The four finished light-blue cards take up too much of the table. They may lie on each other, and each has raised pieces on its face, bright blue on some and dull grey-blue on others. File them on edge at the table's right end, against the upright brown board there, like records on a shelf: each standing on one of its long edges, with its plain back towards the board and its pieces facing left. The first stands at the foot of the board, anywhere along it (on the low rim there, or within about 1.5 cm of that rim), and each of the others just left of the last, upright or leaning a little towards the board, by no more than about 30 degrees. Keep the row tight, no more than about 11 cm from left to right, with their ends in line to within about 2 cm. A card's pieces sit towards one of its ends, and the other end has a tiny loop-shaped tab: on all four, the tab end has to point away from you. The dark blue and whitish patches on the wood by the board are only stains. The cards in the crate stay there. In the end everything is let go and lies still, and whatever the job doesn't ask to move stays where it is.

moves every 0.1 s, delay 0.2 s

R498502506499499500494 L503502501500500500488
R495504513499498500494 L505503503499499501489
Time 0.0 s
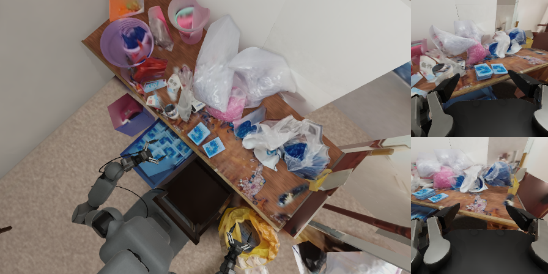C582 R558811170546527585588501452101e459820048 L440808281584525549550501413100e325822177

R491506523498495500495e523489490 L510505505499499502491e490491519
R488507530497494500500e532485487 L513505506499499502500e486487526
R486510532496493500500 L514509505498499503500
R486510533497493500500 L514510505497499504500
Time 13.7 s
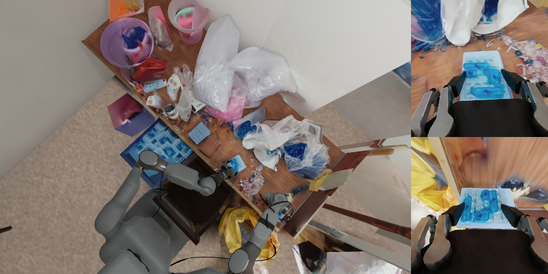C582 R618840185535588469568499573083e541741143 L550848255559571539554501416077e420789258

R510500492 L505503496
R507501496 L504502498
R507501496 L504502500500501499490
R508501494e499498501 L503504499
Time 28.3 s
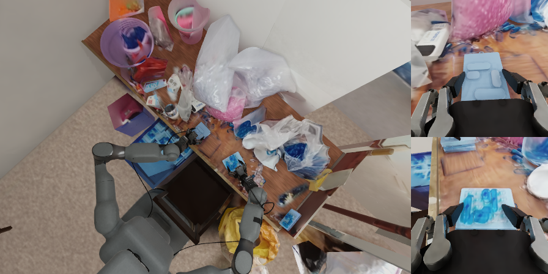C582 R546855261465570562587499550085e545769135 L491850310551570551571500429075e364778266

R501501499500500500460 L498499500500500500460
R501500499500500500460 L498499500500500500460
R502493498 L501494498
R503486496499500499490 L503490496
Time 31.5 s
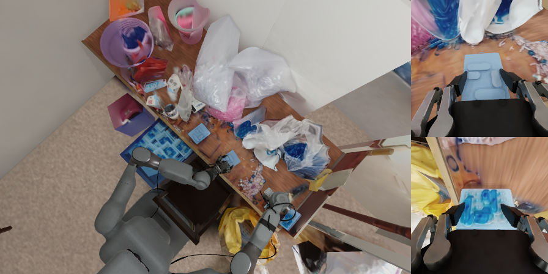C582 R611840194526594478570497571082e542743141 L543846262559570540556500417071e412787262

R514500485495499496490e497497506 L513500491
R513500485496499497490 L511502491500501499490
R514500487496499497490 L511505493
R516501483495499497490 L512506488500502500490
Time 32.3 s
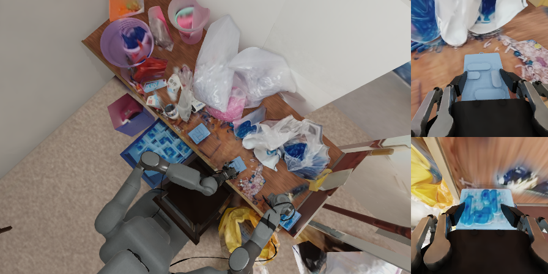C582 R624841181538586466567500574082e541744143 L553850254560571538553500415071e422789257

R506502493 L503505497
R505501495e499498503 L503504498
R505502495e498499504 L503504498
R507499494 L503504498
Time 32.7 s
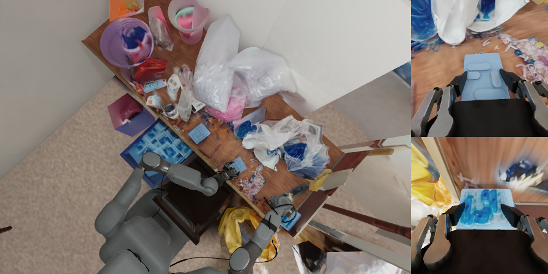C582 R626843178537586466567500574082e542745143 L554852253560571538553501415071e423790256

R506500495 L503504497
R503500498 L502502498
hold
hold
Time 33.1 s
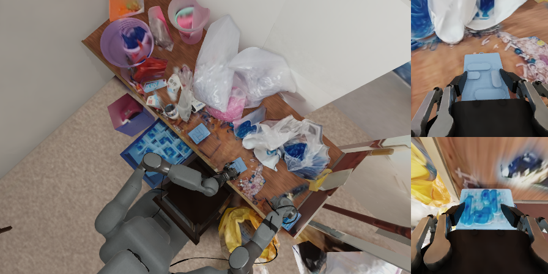C582 R629844176538586466567500574082e542745143 L555854252560571538553501415071e424791256

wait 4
R502501499
R504503497
R504504496
R503503496
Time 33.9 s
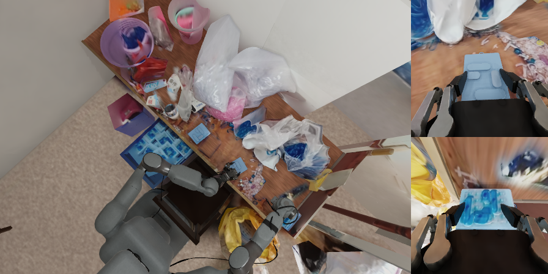C582 R629844176538586466567500574082e542746143 L555854252560571538553500415071e424791255

R504503496
R504503495
R504502495
R504501495
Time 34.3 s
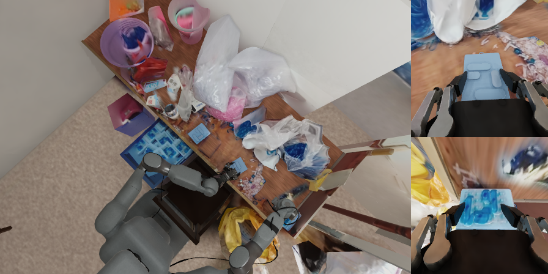C582 R630844175538586466567500574082e542747143 L555854252560571538553500415071e424791255

R505501494
R500500500
hold
hold
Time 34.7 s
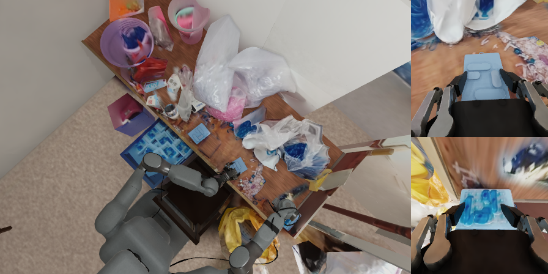C582 R631845174537587467567500574082e542747143 L555854252560571538553500415071e424791255

hold
hold
R500500499500499501514 L500500500500500500518
R500500499500499501513 L500499500500500500518
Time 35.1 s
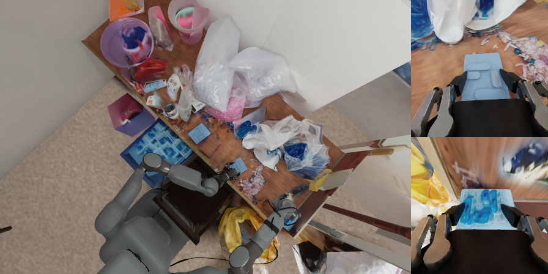C582 R631845174537586466567499574082e542747143 L555854252560571538553500415071e424791256

R496496504500500500512 L499494501500500500517
R492493509500500500505 L497489501500500500506
R483492518502500502500 L490484508
R477493523505500504500 L484482513
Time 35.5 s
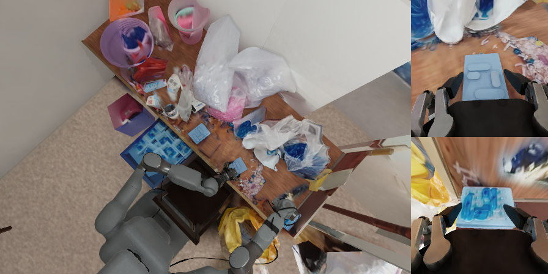C582 R630844175537586466567500574094e542746143 L555853252560571538553500415087e423791256

R474495527507501506500 L479486518
R473497527508501507500 L479489517500499499500
R474499527509501507500 L479494518
R473500527510502507500 L479495518500498500500
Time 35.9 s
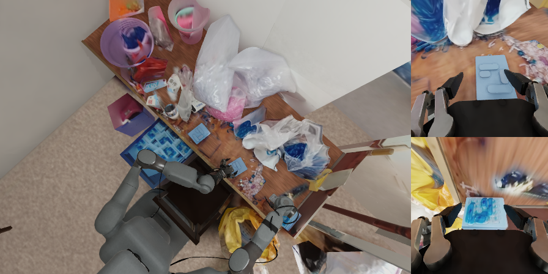C582 R621841183532591472569499573094e541742143 L548847258560570538553500415088e417788260

R473501526510502508500 L478496519
R473502526510501509500 L479496518
R474502526510502509500 L478497520500498500500
R474502526511502508500 L479496519
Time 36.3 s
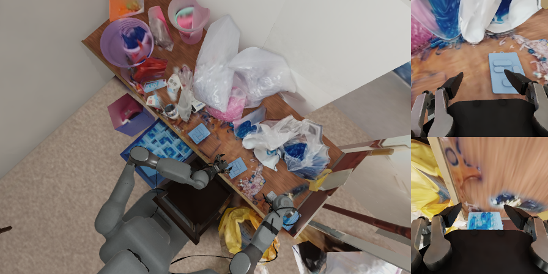C582 R611841194521596483571497570094e542741140 L539846265559570539555500417088e407787264

R474503526511502508500 L479497519
R473503526511502509500 L478499519500498500500
R473503528512502509500 L478498520
R473504526512502509500 L478499518
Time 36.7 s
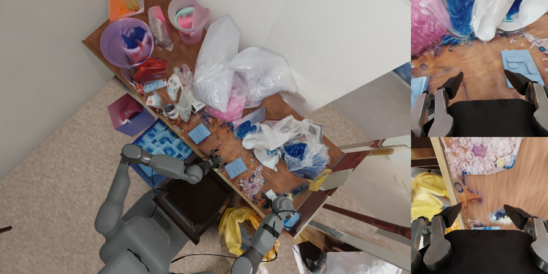C582 R600842203509600497574495567094e543741137 L530845273559570540557500418088e398785266

R473504526511502510500 L477500520500498501500
R473504526511502510500 L478500520
R474504526512502509500 L479500518500498500500
R474504525512502509500 L478500520
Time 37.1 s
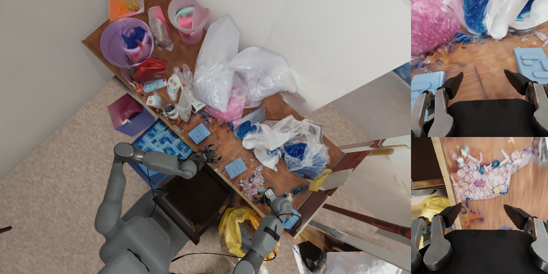C582 R589843214496599513577495563094e544743133 L521845280557570542559500419088e388783268

R472505526511501509500 L478501519500498500500
R472505526511501509500 L477501520
R473504526511502509500 L478501519
R474504525511502509500 L478501520500498501500
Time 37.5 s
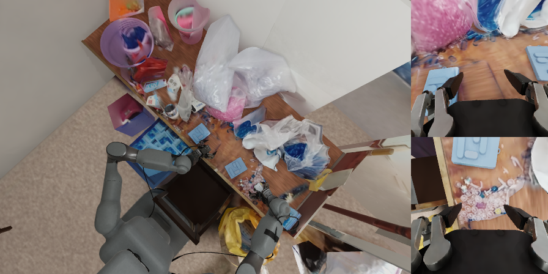C582 R579844224484594529580496560094e546747130 L512844288557570544561500421088e379781268

R473505526511502508500 L478501520
R473505526511502508500 L478501519500498500500
R471505525510501508500 L477502521
R472505525510501508500 L478503519
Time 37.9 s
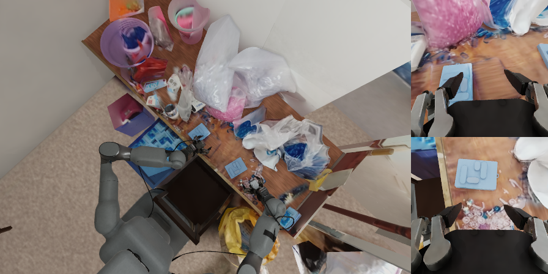C582 R569845234474587543583497556094e547753127 L504844296555570545563500422088e371779268

R483504515506501505500e501517496 L486502511
R486504512505501504500e501517497 L487503510500498501500
R485501516506501504500 L488504510
R482503516505500504500 L486504512
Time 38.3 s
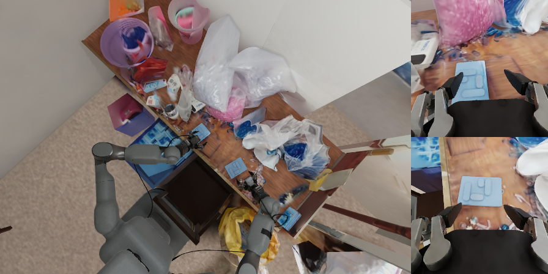C582 R560847242468579552584498554094e548759126 L496845302555570546564500423088e364777266

R488502510503500503500 L490504509
R491503508503500502500 L492506506
R493504508503500502500 L493507505
R491505508503500502500 L492507506
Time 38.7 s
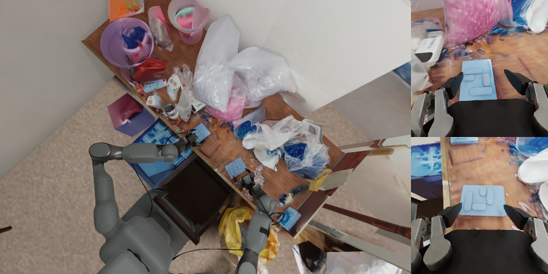C582 R555848246465575556585499553094e548762126 L493845306555570546564500423088e361776266

R494503507 L493505505
R494503506502500501500 L494505505
R494502507 L495505504
R493503506502500502500 L494506504e499494501
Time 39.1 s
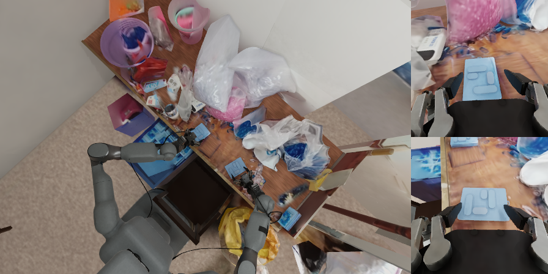C582 R553850248464573558585500553094e547765127 L490846307555570546564500423088e359776265

R496502506e500508499 L495505504499499500500e499494501
R499502503 L496502504
R499499502 L499500502
hold
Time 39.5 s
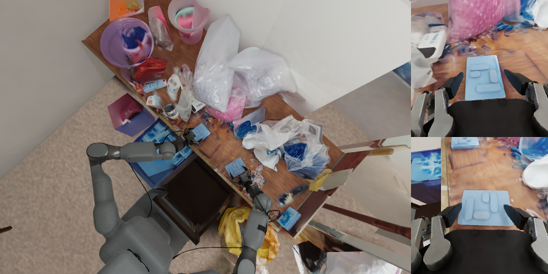C582 R551851250463571559585500553094e547766127 L489848308554570546565500424088e359775265

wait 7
R499502501 L501503500
R499503502501501500500 L502506501
R498503502 L502507500
R497503500 L501508499
R498503501 L501508499
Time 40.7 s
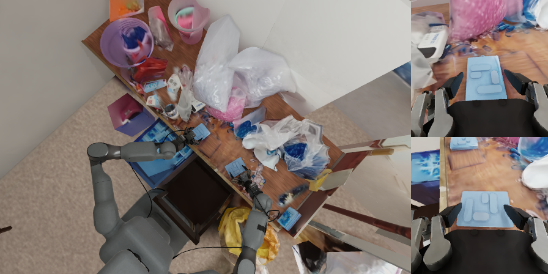C582 R550852251463571561585500552094e547767127 L489849309554570546565500424088e359775265

R499503501500501499500 L501508499
R500504501 L501508499500501501500
R499504499 L500509499
R500504499 L500508499
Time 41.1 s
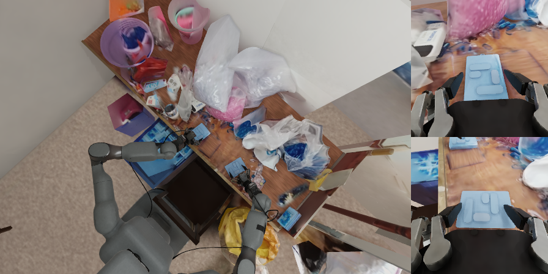C582 R550853251464570561586499551094e547768127 L490851309554570546565500424088e360776266

R500505500 L499509499
R501505500 L500508499
R501505500 L499508499
R501505499 L500507499
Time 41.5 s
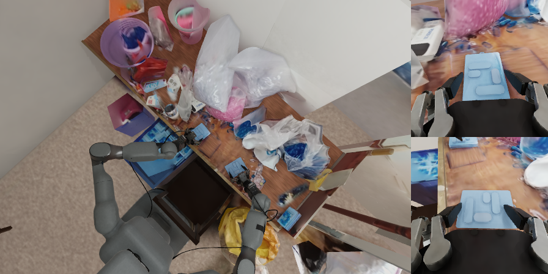C582 R550854251464570561586499551094e547769127 L490854309554570546565500424088e361776266

R500506499 L500507499
R501507499 L500507499
R501507500 L499507498
R501507499 L498509498
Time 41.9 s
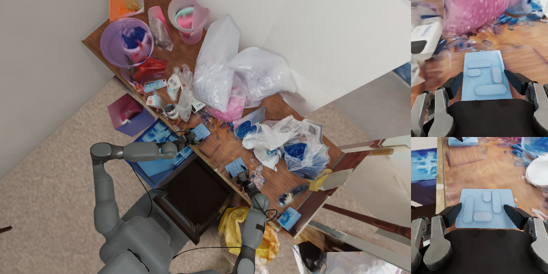C582 R550855251464570561586499551094e547769127 L490855310554570546565500424088e361777266

R500500500500500500500 L500500500500500500500
hold
hold
hold
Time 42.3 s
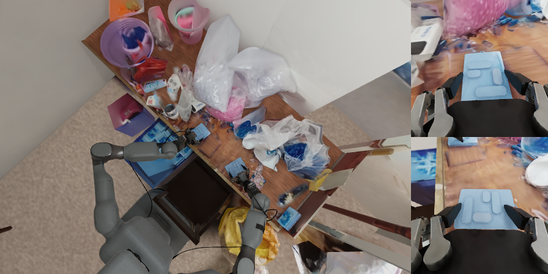C582 R550856252464570562586499551096e547770128 L490855310555570547565500424088e362777266

hold
R500503500
R500505500
R500507500
R500500500
R500500500
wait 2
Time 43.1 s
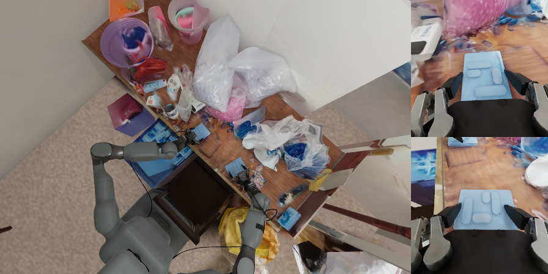C582 R550855252464570562586499551096e547770128 L490855310554570547565500424088e362777266

hold
R500500500501500500460 L500500500500500500460
R500500500501500500460 L500500500500500500460
R501501499500500500460 L499501500500500500460
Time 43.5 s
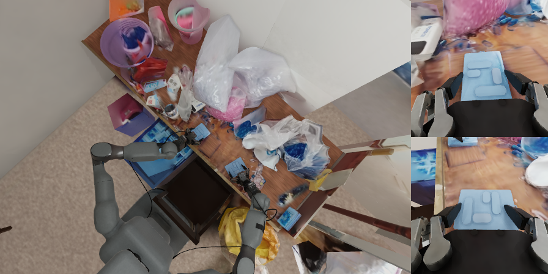C582 R549855252464570562586499551092e547770128 L491855310555570547565500424084e362777266

R501502499499500500460 L499501500500500500460
R501501499500500500460 L499500500500500500460
R500500499500500500460 L499499500500500500460
R501494497 L502495498
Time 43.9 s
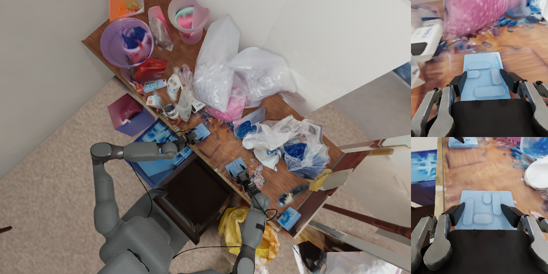C582 R549855253464569562586498552082e547769128 L491855310555569547565500424072e361777266

R502487496499500499490 L505491496
R510480490496499497490 L513488489
R514475487494498495490 L522486483501501499490
R522478482493498493490 L527487479500503499490
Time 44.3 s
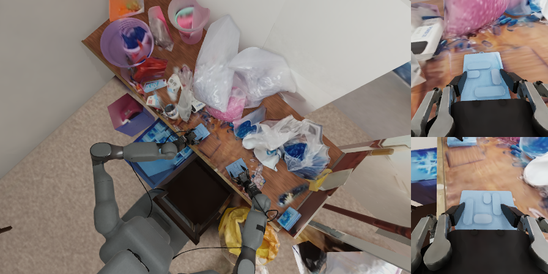C582 R551853250465572560586499552082e547767127 L490854309554570547565500424072e362777266

R522483480493498493490 L527489480
R523487478492498493490 L526490482
R525488478491498493490e500489498 L526491481501502498490
R526489478491498492490e500490500 L526491480
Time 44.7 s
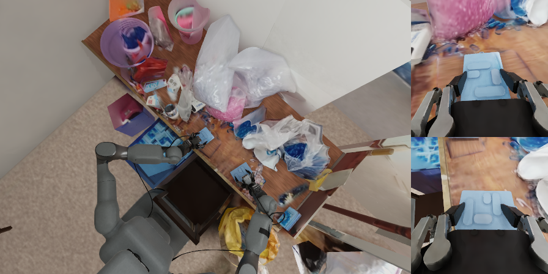C582 R559847242470581550584497554082e548760125 L499852301554571545564500423072e368778267

R524489481492498492490 L525492481501502499490
R524490479491497492490 L526492480e521510499
R525492478490497492490 L525492482e521511499
R526493478490498491490 L525495481500502499490
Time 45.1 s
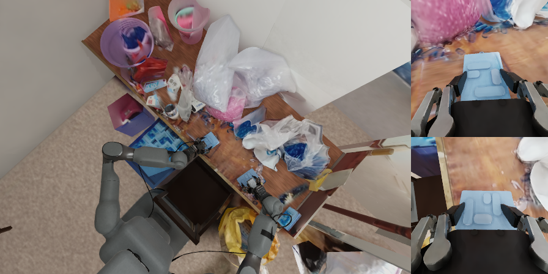C582 R569845232479591537582495558082e547755126 L508851293556571544562501421072e376781268

R525493478489498491490 L525496480
R524493478489497491490 L524495482
R525493478489497491490 L525494482501502499490
R525494477489497491490 L525494481
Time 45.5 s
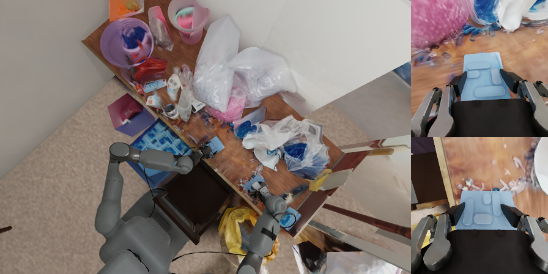C582 R579843222490597521579494561082e546749129 L516851286556571543560501420072e384784267

R525495477489497491490 L524494483501502499490
R524495478489497491490 L525495481
R525495477489497491490 L524496482500501499490
R524496477489497491490 L524496481
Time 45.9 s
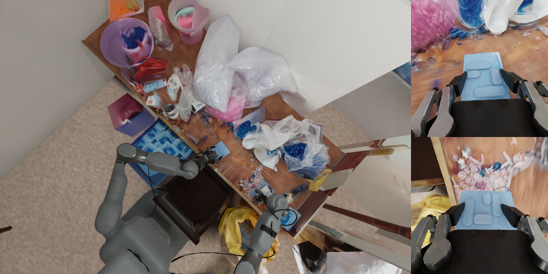C582 R590842213503600505576494565082e545745134 L525850278558571541558501418072e393786267

R524496477490498492490 L524496482500502499490
R524497477490498492490 L524496482
R525497476490497492490 L524496482
R524498476490497493490 L524496481501501499490
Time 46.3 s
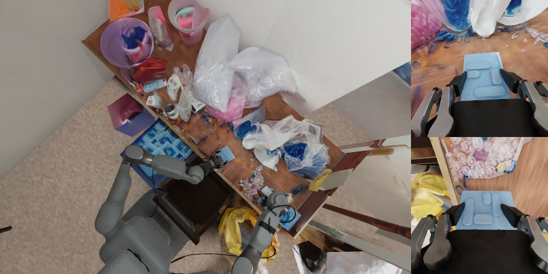C582 R600841203517598489573495569082e543742138 L534851270559571540556500417072e402788265

R524498476490498493490 L524496481501502499490
R524499477490498493490 L523497483
R523501477491497493490 L524497483500501499490
R513501486495498496490 L516496490
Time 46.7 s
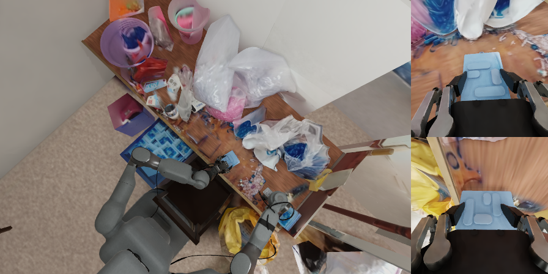C582 R611840193529593476570497571082e542742141 L542851262559571539554500416072e411789262

R511502487496499498490 L514497492
R512503487496499497490e497499507 L515498491501501500490
R514503485495499497490e497499507 L517498487
R509500491496499498490 L510497494
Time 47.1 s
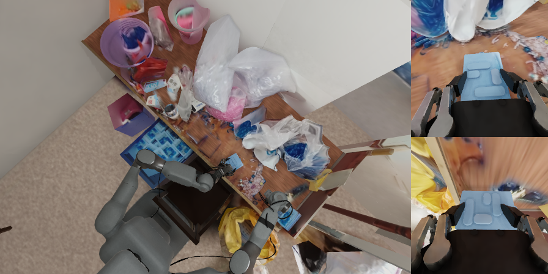C582 R618841187535588469568498573082e541743143 L548852258560571538553500415072e417790259

R507501494 L508498497
R506503494 L508499497
R507503493 L508501496
R506503494 L506501497
